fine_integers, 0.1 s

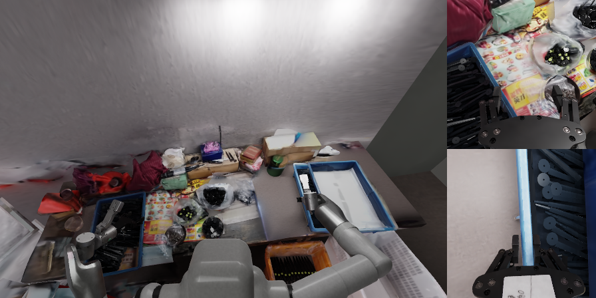R 525 -462 92, 53 -21 -82, -3 -97 23, 18. L 357 426 238, 73 -33 -59, -37 -93 6, 70. Camera -93 -8 1206, 67 1 -74, -1 -100 -1
52464,-46220,9230,27938,513,8109,1828,35691,42640,23826,25800,-4624,12790,6980

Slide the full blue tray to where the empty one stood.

51385,-43639,8968,28271,918,8163,1674,35691,42641,23826,25800,-4624,12790,6980
